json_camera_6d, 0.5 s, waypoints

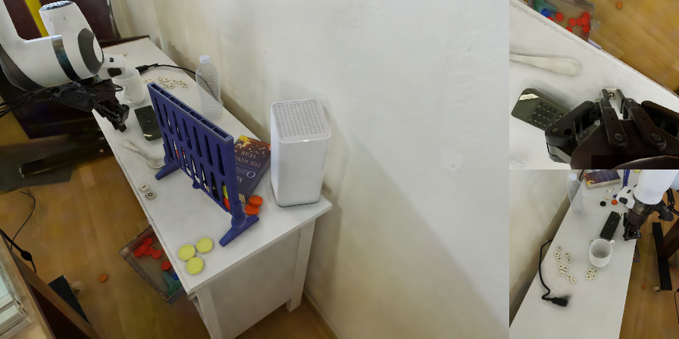R -400 -128 933, 7 65 75, -89 -29 34, 18. Camera 556, -3 -72 -69
{"arm": {"position": [-0.400, -0.128, 0.933], "rotation": [-0.441, 0.698, -0.564, -0.895, -0.294, 0.336], "gripper": 0.018}}

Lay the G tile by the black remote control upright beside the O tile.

{"arm": {"position": [-0.396, -0.129, 0.893], "rotation": [-0.562, 0.647, -0.515, -0.824, -0.386, 0.414], "gripper": 0.000}}
